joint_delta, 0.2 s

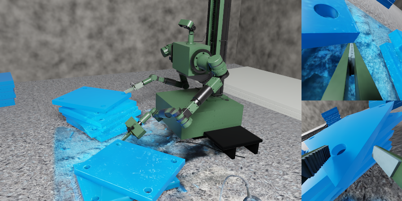R joints 70 -81 -74 -126 26 40 7, 397 -394 245, 93 1 -37, -11 -94 -31, 86. L joints 33 77 18 -88 -2 76 -135, 565 150 89, 78 5 -62, 32 -89 33, 0. Camera 938 1742 965, -32 -88 -34, -94 34 0

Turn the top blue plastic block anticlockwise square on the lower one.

R500500500500500500500499 L508504508522510482491500
